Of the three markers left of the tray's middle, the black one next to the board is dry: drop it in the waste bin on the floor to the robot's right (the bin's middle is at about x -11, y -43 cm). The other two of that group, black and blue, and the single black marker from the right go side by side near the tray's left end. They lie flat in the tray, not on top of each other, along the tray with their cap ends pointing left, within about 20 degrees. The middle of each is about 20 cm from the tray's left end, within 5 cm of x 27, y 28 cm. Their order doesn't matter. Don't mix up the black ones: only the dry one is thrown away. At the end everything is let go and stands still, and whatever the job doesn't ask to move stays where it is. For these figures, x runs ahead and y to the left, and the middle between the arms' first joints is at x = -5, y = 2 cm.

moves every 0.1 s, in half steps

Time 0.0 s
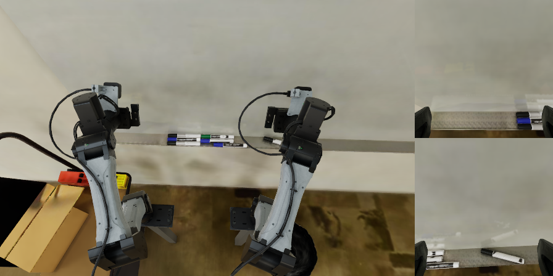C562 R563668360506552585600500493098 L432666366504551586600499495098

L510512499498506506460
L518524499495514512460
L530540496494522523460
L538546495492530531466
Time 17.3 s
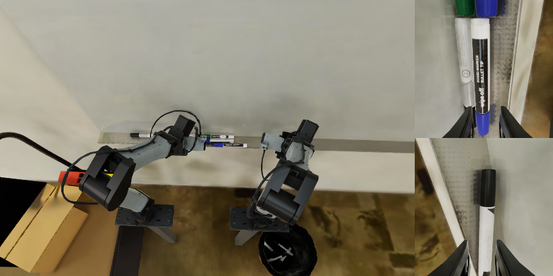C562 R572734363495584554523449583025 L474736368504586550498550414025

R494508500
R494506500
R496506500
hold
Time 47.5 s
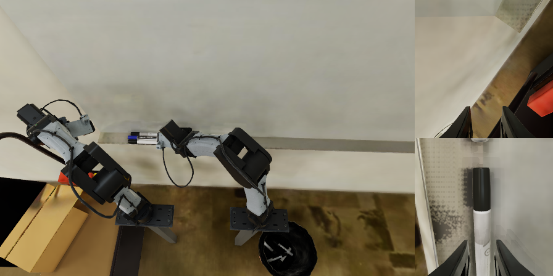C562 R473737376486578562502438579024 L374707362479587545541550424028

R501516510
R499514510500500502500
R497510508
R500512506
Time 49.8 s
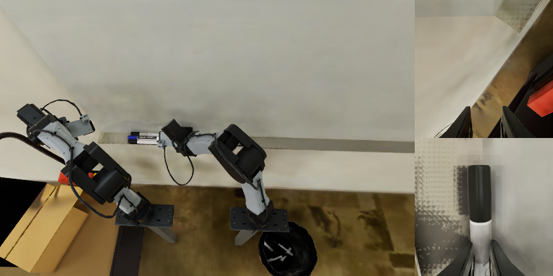C562 R473742380486577562503437578016 L374707362479587545541550424028

R500502500498500500495
R500502500498500500505
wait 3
R498492502500500502500
R496482502502500504500
R496470504504500506500
R496460504507500508500
R496446502507500510500
R498434502507500510500
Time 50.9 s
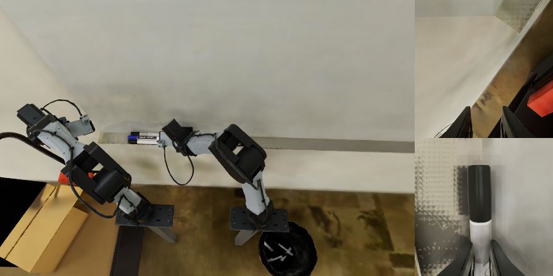C562 R473741379485577562503438578016 L374707362479587545541550424028

R502424498509500509500
R502418496509500509500
R523412478504498506500
R545406461500498502500
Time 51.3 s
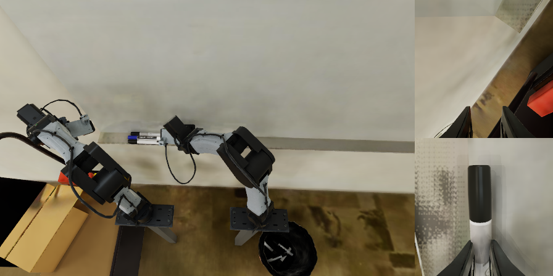C562 R477734378486578561503438579016 L374707362479587545541550424028

R559412456498498504500
R561424460498496506500
R565442459496496504500
R544460467496494502500
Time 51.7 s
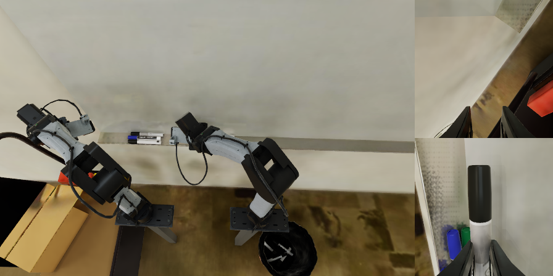C562 R488725373487579560504440580016 L374707362479587545541550424028

R546468471498492504500
R556474470498492504500
R576476467498494504500
R548472473500492504500
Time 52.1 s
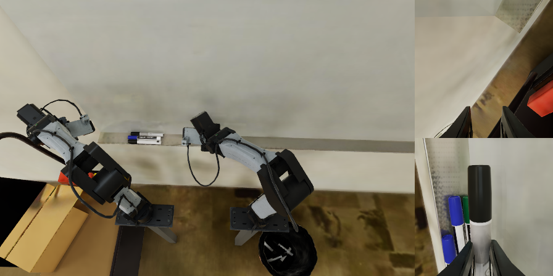C562 R499723370487580558505442581016 L374707362479587545541550424028

R546476473498490504500
R556482470496490504500
R574482467496492504500
R546480473500490506500
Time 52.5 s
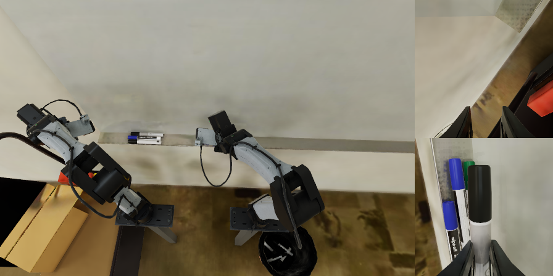C562 R511721368487582556506444583016 L374707362479587545541550424028

R542482473500488504500
R552488470496490502500
R568488467496492502500
R542486475500490504500
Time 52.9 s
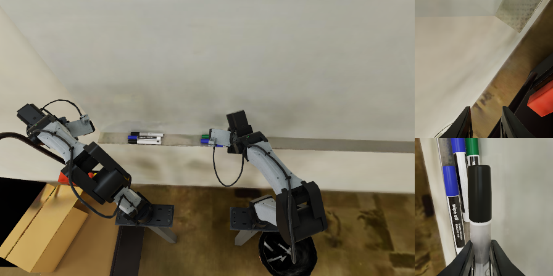C562 R524720365488583554508446584016 L374707362479587545541550424028

R540488475500492502500
R550494472496496500500
R568494471494502498500
R543492479
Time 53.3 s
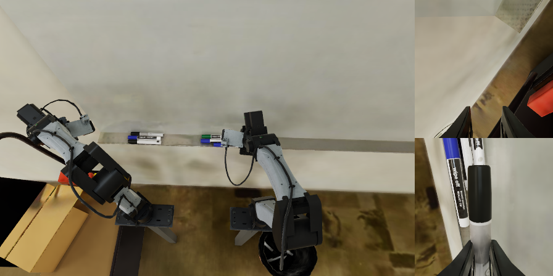C562 R535720362491585552511449586016 L374707362479587545541550424028

R541494481498500496500
R551496480496506494500
R569496479495514492500
R545490487500508494500
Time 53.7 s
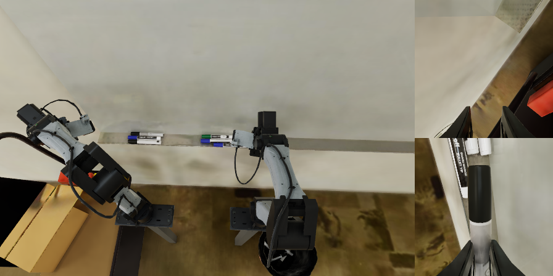C562 R546722360497588548516453587016 L374707362479587545541550424028

R547492489499510492500
R557494488495518488500
R561496488495520486500
R567498485493524484500
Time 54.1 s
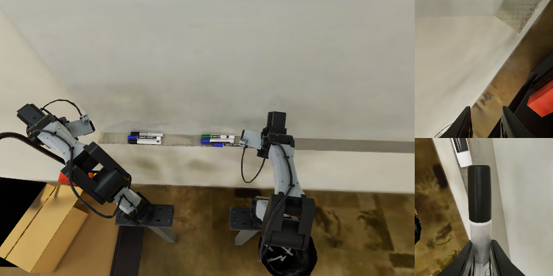C562 R555724358506590544524456587016 L374707362479587545541550424028

R577496485493526482500
R569494483493524482500
R569494477491524483500
R570494471491526483500
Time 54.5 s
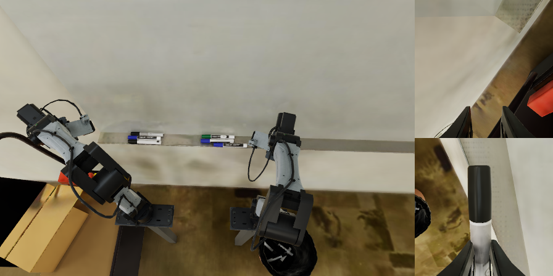C562 R567727354517592535534461585016 L374707362479587545541550424028

R566494471491524485500
R566496465489524485500
R567500459487526483500
R563500460489524483500
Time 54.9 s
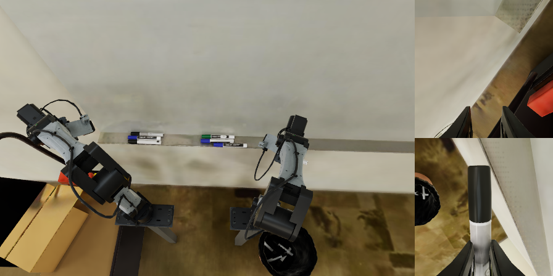C562 R579729348528593525545465582016 L374707362479587545541550424028

R561504454487524483500
R563508448485526485500
R557512450483524485500
R554514442481524487500
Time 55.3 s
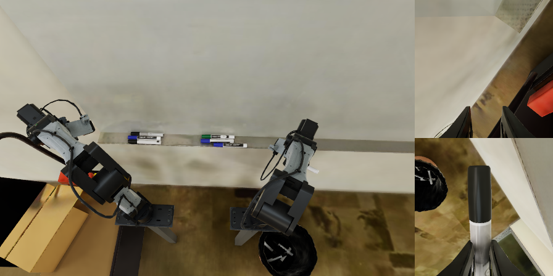C562 R588731341535593514555468577016 L374707362479587545541550424028

R552516434481524487500
R546514437481522487500
R537514431481522487500
R537514425479524489500
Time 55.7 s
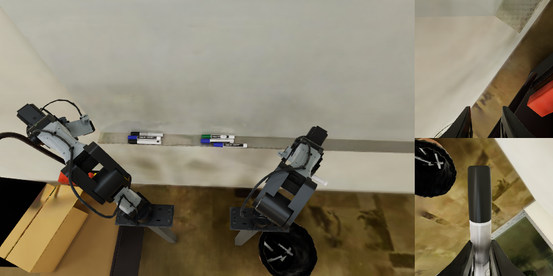C562 R597735329539592498566473570016 L374707362479587545541550424028

R533512428479524489500
R533512426477524490500
R533512422477524490500
R531512424477522492500
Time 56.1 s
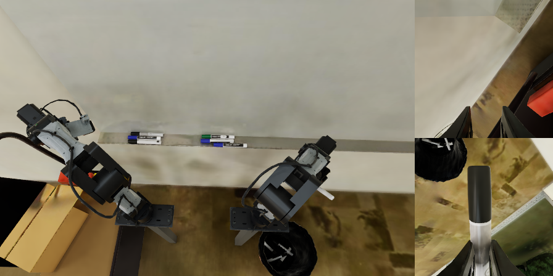C562 R603738317540590482576478562016 L374707362479587545541550424028

R525512422475522492500
R518512417476522494500
R513510421476522494500
R508508419474522496500
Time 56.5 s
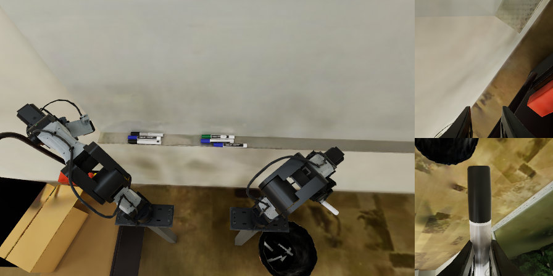C562 R606742304537587467584484552016 L374707362479587545541550424028

R504508416474522496500
R500506418476522496500
R497504422476520498500
R497502430476518498500
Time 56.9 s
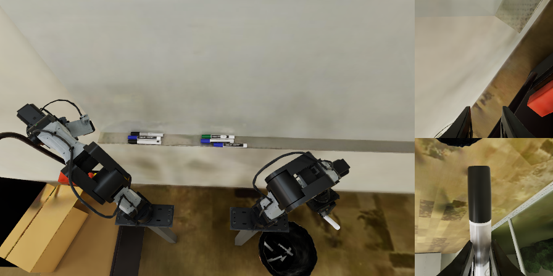C562 R607745292531583453590490541016 L374707362479587545541550424028

R498502436478514498500
R498500446480512497500
R497496460482508499500
R498494466484506499500
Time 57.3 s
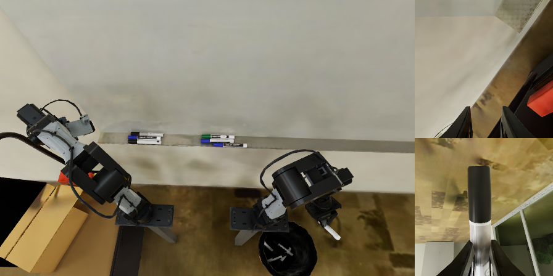C562 R606747284526579445594494534016 L374707362479587545541550424028

R498494472488504497500
R500492474488504497500
R496494476488502499500
R498494476488502499500
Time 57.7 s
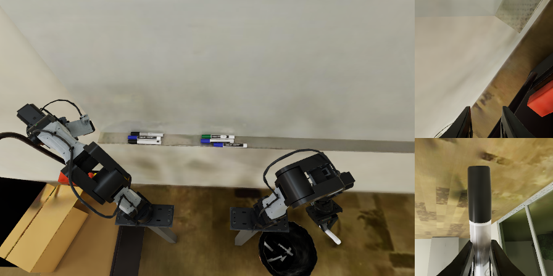C562 R607747280524578442595494531016 L374707362479587545541550424028

R498494476490502499500
R496494476490502499500
R495494484490500501500
R495492490492498501500
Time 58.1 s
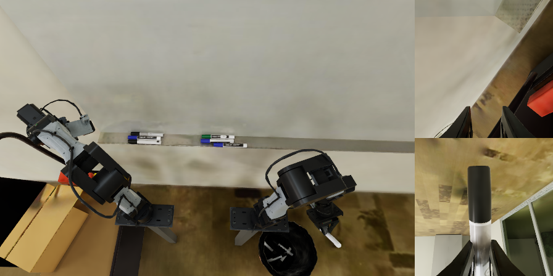C562 R606748277522577440596495529016 L374707362479587545541550424028

R498492494492498499500
R500490496494498498500
R498490496494498498500
R500490496494498496500
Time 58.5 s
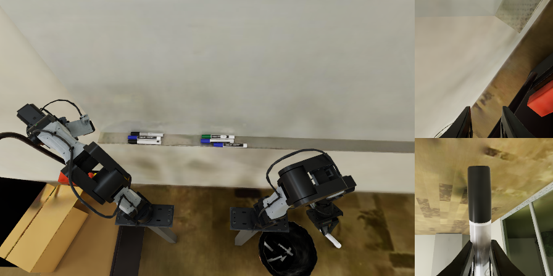C562 R606748277522576439596496529016 L374707362479587545541550424028

R500490496494498498500
R500492498
R500492500
R500494502
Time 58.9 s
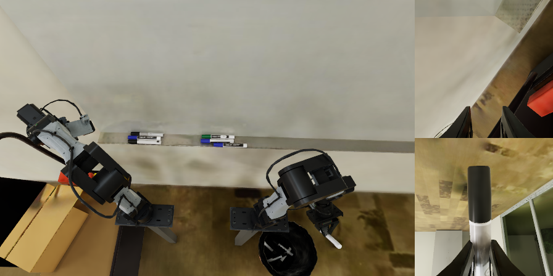C562 R606747276522574437596496529016 L374707362479587545541550424028

R502496502
hold
hold
hold
R500500502502500500534
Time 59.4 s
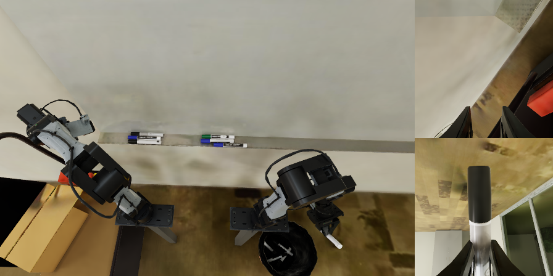C562 R607747276523574437596495529024 L374707362479587545541550424028

R500500502502500500534
R498500502502500500518
hold
hold
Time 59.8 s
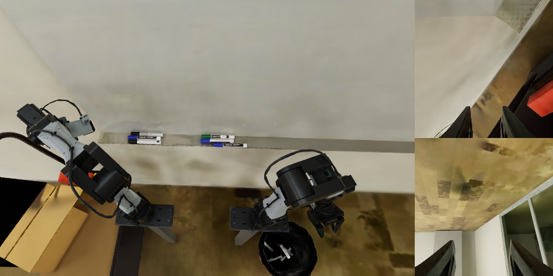C562 R607746276523574437595495529049 L374707362479587545541550424028

R498504502
hold
hold
hold
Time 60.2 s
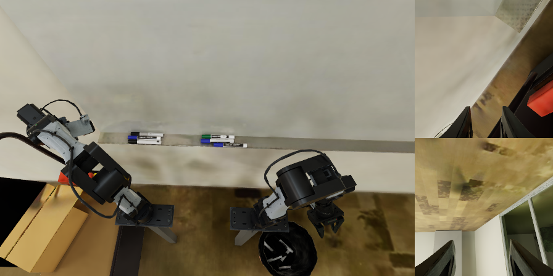C562 R607746276523574437595495529049 L374707362479587545541550424028

hold
hold
hold
hold
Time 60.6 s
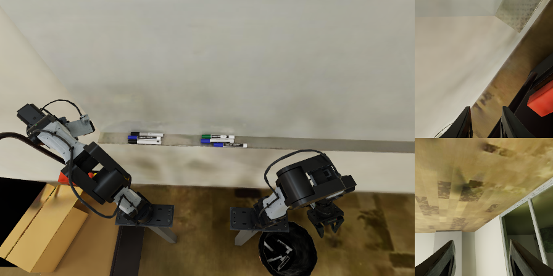C562 R607746276523575438595495529049 L374707362479587545541550424028

hold
hold
hold
hold
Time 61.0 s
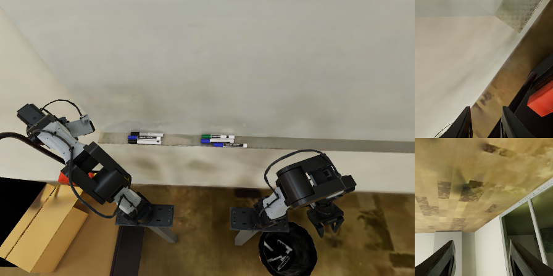C562 R607746276523575438595495529049 L374707362479587545541550424028

hold
hold
hold
hold
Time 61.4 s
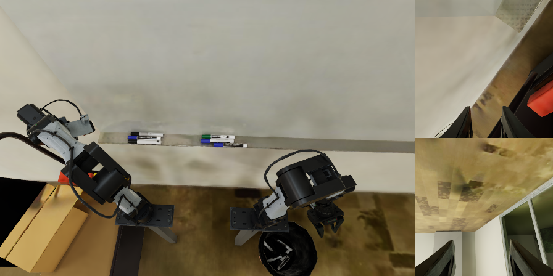C562 R607746276523575438595495529049 L374707362479587545541550424028

hold
hold
hold
hold
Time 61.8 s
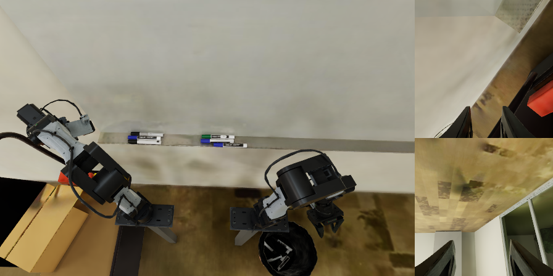C562 R607747276523575438595495529049 L374707362479587545541550424028

done
